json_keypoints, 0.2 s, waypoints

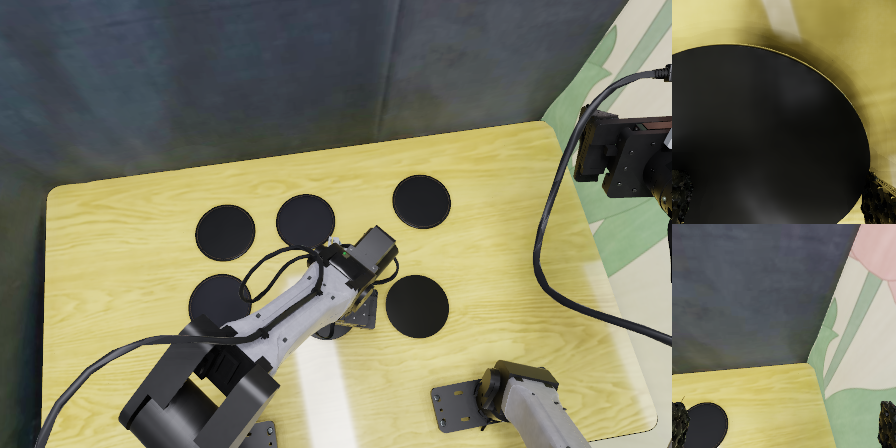R 260 -315 438, 84 -23 -48, -20 -97 12, 93. L 190 0 15, -1 5 -100, -31 -95 -4, 84. Camera 67 22 824, 33 -6 -94, -18 -98 0
{"right": {"points": [158.3, -286.9, 496.2, 270.7, -259.8, 431.4, 248.6, -369.5, 445.2]}, "left": {"points": [191.4, -5.3, 134.8, 174.3, -49.2, 12.8, 206.4, 49.7, 17.1]}}

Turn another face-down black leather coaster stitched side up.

{"right": {"points": [158.4, -287.2, 496.0, 270.8, -259.6, 431.0, 248.7, -370.0, 444.8]}, "left": {"points": [194.2, 0.4, 125.1, 179.0, -41.9, 4.1, 208.9, 48.7, 6.3]}}
